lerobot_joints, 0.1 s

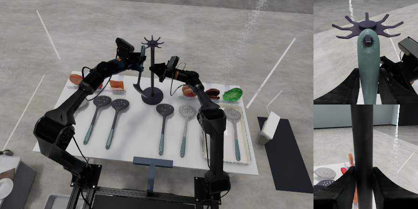R joints 17 135 -115 -82 -60 72, 515 34 263, 26 97 -1, 97 -26 1, 19. L joints -19 92 -87 -47 22 51, 456 80 382, 78 -55 -29, -59 -81 -3, 22. Camera -133 -40 913, 54 4 -84, 11 -99 3
{"right_j1.pos": 17.1, "right_j2.pos": 134.8, "right_j3.pos": -115.3, "right_j4.pos": -82.3, "right_j5.pos": -60.5, "right_j6.pos": 71.9, "right_grip.pos": 19, "left_j1.pos": -19.3, "left_j2.pos": 91.5, "left_j3.pos": -86.7, "left_j4.pos": -46.7, "left_j5.pos": 22.3, "left_j6.pos": 51.0, "left_grip.pos": 22}

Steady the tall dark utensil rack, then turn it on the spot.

{"right_j1.pos": 16.9, "right_j2.pos": 134.6, "right_j3.pos": -115.2, "right_j4.pos": -82.5, "right_j5.pos": -60.1, "right_j6.pos": 71.9, "right_grip.pos": 0, "left_j1.pos": -19.6, "left_j2.pos": 92.0, "left_j3.pos": -86.7, "left_j4.pos": -46.7, "left_j5.pos": 21.7, "left_j6.pos": 51.2, "left_grip.pos": 0}
